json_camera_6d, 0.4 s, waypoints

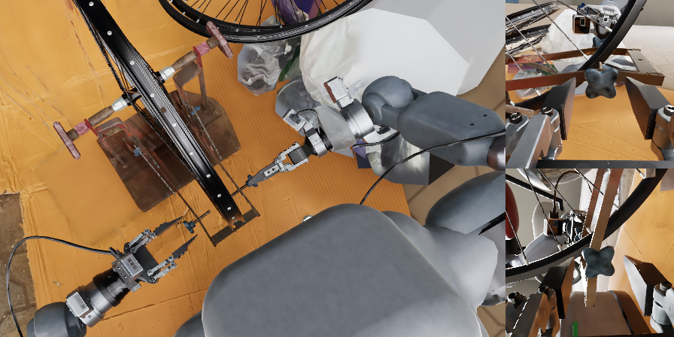R 3 22 1231, -86 51 5, 3 -5 100, 45. L -127 115 1213, 78 -61 13, 62 77 -15, 43. Camera 1428, 0 -16 -99
{"right": {"position": [0.003, 0.022, 1.231], "rotation": [-0.513, -0.858, -0.027, 0.029, -0.049, 0.998], "gripper": 0.045}, "left": {"position": [-0.127, 0.115, 1.213], "rotation": [0.005, -0.197, -0.980, 0.621, 0.769, -0.151], "gripper": 0.043}}

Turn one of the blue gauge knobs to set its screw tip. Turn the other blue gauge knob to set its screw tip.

{"right": {"position": [0.003, 0.021, 1.231], "rotation": [-0.486, -0.775, -0.404, -0.166, -0.372, 0.913], "gripper": 0.046}, "left": {"position": [-0.128, 0.114, 1.214], "rotation": [-0.225, -0.477, -0.850, 0.577, 0.638, -0.511], "gripper": 0.044}}
